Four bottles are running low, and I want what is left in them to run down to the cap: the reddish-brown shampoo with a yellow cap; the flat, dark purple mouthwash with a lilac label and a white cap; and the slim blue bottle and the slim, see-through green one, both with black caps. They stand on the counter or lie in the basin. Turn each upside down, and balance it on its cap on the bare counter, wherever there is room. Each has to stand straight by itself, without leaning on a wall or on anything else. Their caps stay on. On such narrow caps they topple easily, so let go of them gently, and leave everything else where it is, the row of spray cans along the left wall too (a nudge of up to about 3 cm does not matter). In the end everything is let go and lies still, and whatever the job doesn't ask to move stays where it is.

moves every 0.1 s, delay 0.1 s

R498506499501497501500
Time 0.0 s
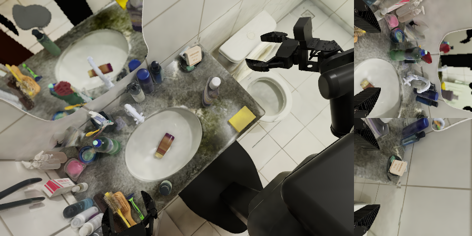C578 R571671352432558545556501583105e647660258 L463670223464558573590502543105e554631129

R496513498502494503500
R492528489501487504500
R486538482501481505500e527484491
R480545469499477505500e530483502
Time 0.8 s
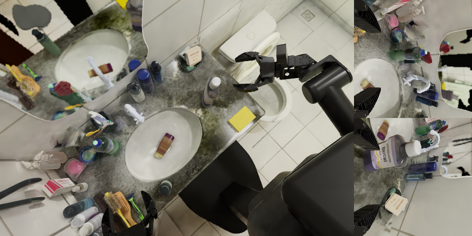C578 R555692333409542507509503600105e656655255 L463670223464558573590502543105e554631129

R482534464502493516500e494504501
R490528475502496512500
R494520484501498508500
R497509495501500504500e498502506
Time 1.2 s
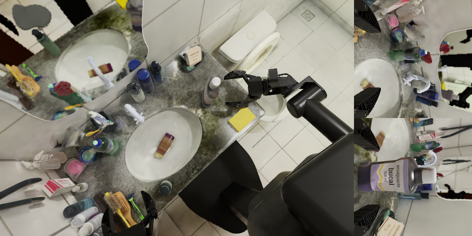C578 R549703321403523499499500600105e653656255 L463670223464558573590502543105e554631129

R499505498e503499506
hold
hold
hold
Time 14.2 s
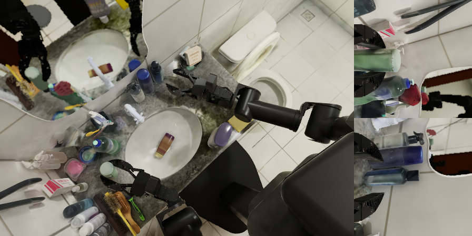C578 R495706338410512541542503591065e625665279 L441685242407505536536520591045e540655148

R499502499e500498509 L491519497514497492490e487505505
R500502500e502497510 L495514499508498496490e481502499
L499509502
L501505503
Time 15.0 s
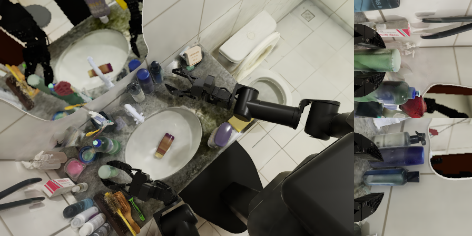C578 R495707338410512542542500591065e624664282 L438693241406507533534501594045e536657151

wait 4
L501502500
L500504500
L500507500e489500498
L500509500e487500498
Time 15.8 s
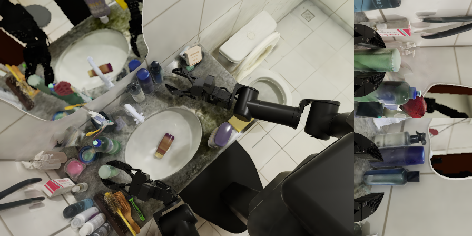C578 R495707338410512542542500591065e624664282 L438694241406507534534500594045e535657151

L501510501
L501509501
L500506500
L500503501e492499498
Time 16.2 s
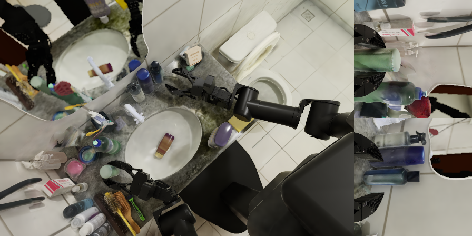C578 R495707338410512542542500591065e624664282 L438697241406507534534500594045e532658151

L501502500500500499532e491498496
L501502501500501499532
L501502500500500499529
L501502500499500500515
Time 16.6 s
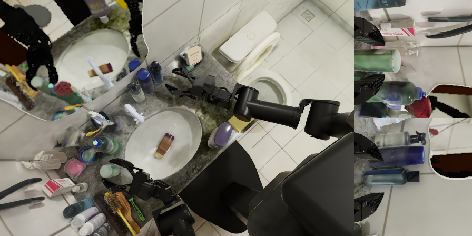C578 R495707338410512542542500591065e624664282 L438697241406507534534500594067e530658151

L501502499499500500505
hold
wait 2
R498500501500500500494 L503500499
R496500502500500500494 L506500498
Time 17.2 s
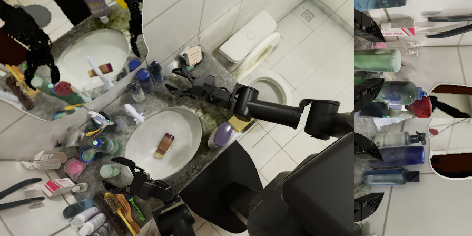C578 R495707338410512542542500591065e624664282 L438698241406507534534500594076e530657151

R489501504500500500495 L513497496
R484501506 L519496494
R478501508 L525494492
R475501511500501501500 L529492490
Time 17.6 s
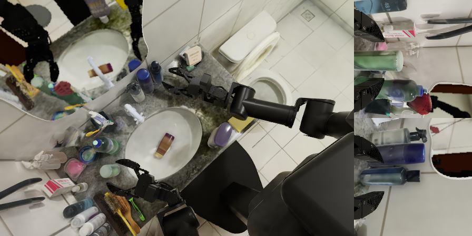C578 R490708341410513542543500590060e619664283 L444697239406507534534501594076e533656148

R476501509e472496513 L527491491
R479502508e476495514 L523492493
R486501505 L514492496e501493491
R490500503 L509494497e497495493
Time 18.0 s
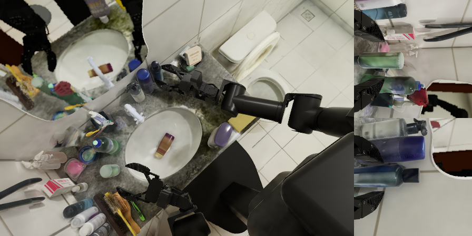C578 R482708344411512543544501590060e610663287 L453694235406508534534501594076e537652144

R495500500500500500460 L504495500
R497500499500500500460 L502498500
R499500499500500500460e500498507 L500498501
R499500499500500500460e500498507 L500498501
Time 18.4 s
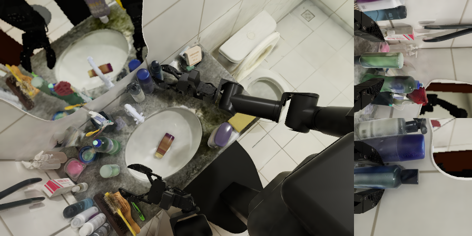C578 R480708345411512544544501590047e607663287 L455693235406508534534501594076e537651142

R499501499501499499460 L500498501
R499500500500500500460 L500498500
L500498500
hold
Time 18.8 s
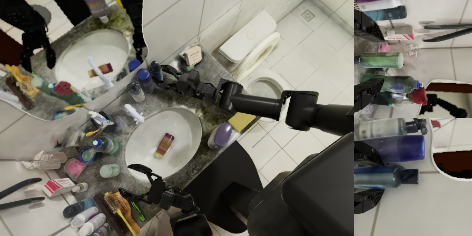C578 R480708345411512543544500590047e607662289 L455693235406508534534501594076e537651142

hold
hold
hold
R502497499 L502504504498500498505
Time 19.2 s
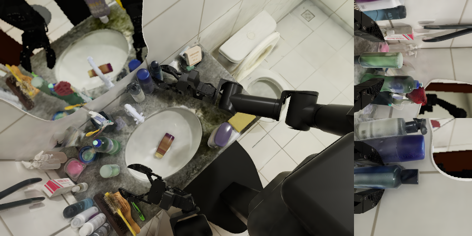C578 R480708345411512543544501590047e608662289 L455693235406508534534501594076e537651142

R505493499 L504507509497500497505
R511484497502500500490 L510517519493499494500
R514477494504499500490 L514524528489499492500
R520473492511499499490 L519531540485500488500
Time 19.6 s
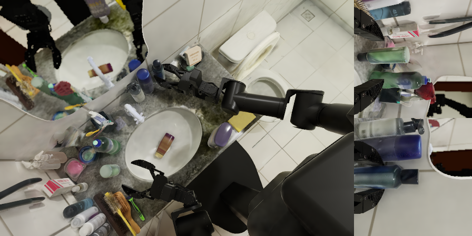C578 R483705345411512544544499590047e613662290 L457698239407516532534507594080e537653146

R525472492517498497490 L522536546483500486500
R528477493524498495490e535491513 L524537551483504484500e488523541
R529480495530498495490 L525539552482508483500e479521543
R530484494533497494490 L522535551482515483500
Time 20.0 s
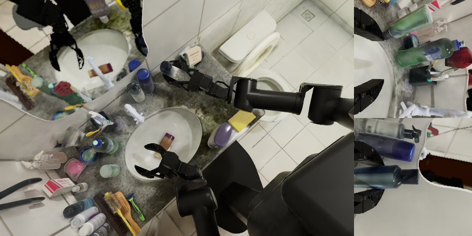C578 R494695344411504546542470585047e627659294 L467715256414544527540524589080e536661159

R531486496535497493490 L523536549483519481500
R532487498535497493490 L518531541484522482500
R532488498535496492490 L515526535486524484500
R534488499535496492490 L510521525486527486500e445498524
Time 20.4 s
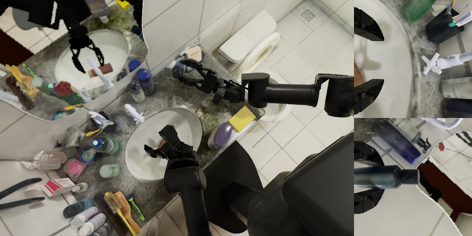C578 R507689343409491541534427560047e638654300 L478730274439572534570528565080e525666174

R535487500535496492490e528481509 L509519520487530487500e438491523
R535489500535496492490e527481507 L506515514486532490500
R536489502535496493490 L508513508485531491500
R536491502535496493490 L508509502484531493500
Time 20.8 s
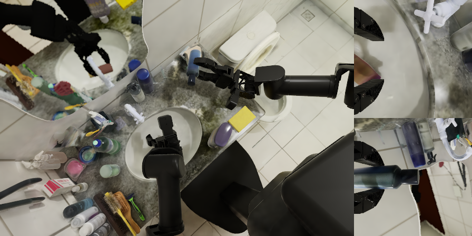C578 R521685343405483528521404515047e648646304 L484739281472588537595521523080e503662183

R536492502535495493490 L507507496483531494500
R537494500535495493490 L508505490481530496500
R537496500535495493490 L506503485480529498500
R535500497535495493490 L506501484482524499500
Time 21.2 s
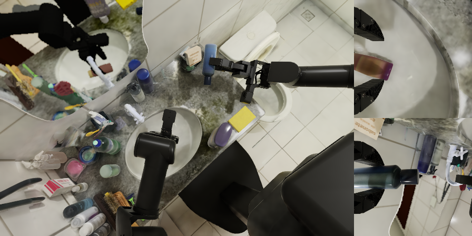C578 R536681344402482512512407465047e657636308 L490742278496598521597509476080e483651197

R534502496535496494490 L502500484483520501500
R533507494535497496490 L502500489488513501500
R531511491535498497490 L499499495493508501500
R527516486535501498490 L498500496497503501500e494488511
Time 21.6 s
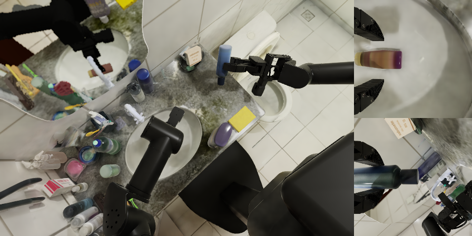C578 R549682343401487498510437423047e661631308 L493742272500600502588501452080e477642210

R523518482535502499490 Le495491508
R517524479531504500490 L497499501
R514527481528505501490 L497500500
R509527483520505501490
